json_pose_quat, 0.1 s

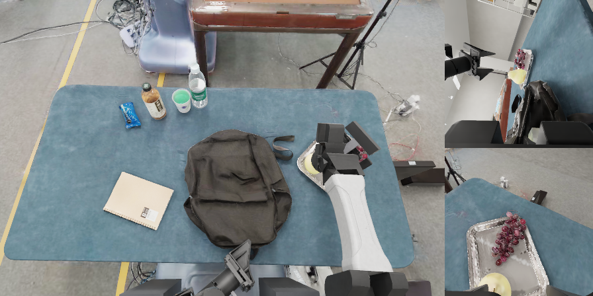R 447 -376 171, 32 -72 -61, -89 -45 6, 74. L 214 -85 104, 58 -80 -15, -29 -4 -96, 8. Camera 206 -7 878, 38 -1 -92, -2 -100 0
{"right": {"position": [0.447, -0.376, 0.171], "rotation": [0.255, 0.771, -0.459, 0.361], "gripper": 0.074}, "left": {"position": [0.214, -0.085, 0.104], "rotation": [0.119, -0.325, 0.684, -0.642], "gripper": 0.008}}

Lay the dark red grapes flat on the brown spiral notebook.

{"right": {"position": [0.473, -0.376, 0.167], "rotation": [0.275, 0.714, -0.537, 0.355]}, "left": {"position": [0.216, -0.067, 0.096], "rotation": [0.153, -0.331, 0.690, -0.625], "gripper": 0.048}}
